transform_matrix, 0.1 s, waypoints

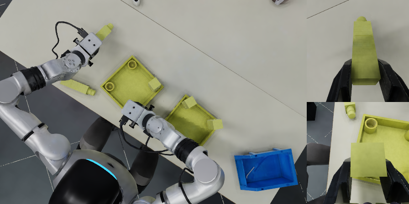R 208 56 97, -1 70 -71, 100 2 0, 31. L 322 284 83, 65 10 -75, -17 -94 -28, 31. Camera 228 -22 1043, 4 3 -100, 55 -83 0
right matrix: -0.010 1.000 -0.015 0.208 0.713 0.018 0.701 0.056 0.701 -0.003 -0.713 0.097; gripper: 0.031
left matrix: 0.736 -0.173 0.654 0.322 -0.313 -0.944 0.102 0.284 0.600 -0.280 -0.749 0.083; gripper: 0.031

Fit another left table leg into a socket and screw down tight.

right matrix: -0.004 1.000 -0.017 0.208 0.715 0.015 0.699 0.055 0.699 -0.009 -0.715 0.097; gripper: 0.000
left matrix: 0.782 -0.354 0.514 0.338 -0.475 -0.872 0.122 0.247 0.405 -0.339 -0.849 0.099; gripper: 0.000
